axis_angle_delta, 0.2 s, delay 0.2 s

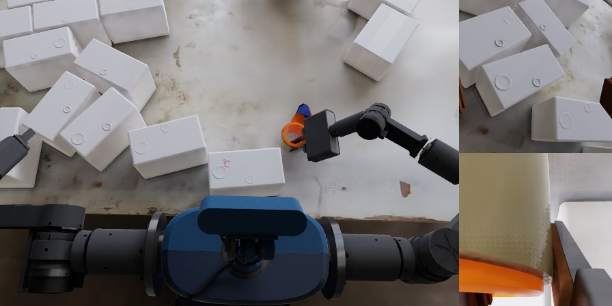R 350 -175 72, -3 61 -79, -100 -4 1, 20. L 220 488 413, 77 -4 -63, 29 -86 41, 68. Camera -36 35 1100, 33 0 -94, 2 -100 1

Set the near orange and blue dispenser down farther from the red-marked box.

right position: 10.6 4.7 -0.5; rotation: 0.04 -0.02 -1.00 12.2; gripper: 0.0
left position: 0.0 0.0 0.0; rotation: -0.45 0.27 -0.85 0.1
